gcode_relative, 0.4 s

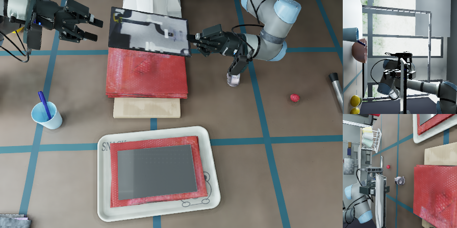R 324 -160 245, 1 89 -46, -1 -46 -89, 60. L 329 118 215, -2 -98 19, -1 19 98, 4. Camera 850 2 799, -41 7 -91, 6 100 5

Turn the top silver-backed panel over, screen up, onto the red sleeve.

T1 G91 G1 X0.1 Y0.4 Z21.1 A7.7 B0.0 C0.0 S60.3
T2 G91 G1 X-0.2 Y-0.3 Z0.4 A-0.4 B0.2 C0.0 S0.2
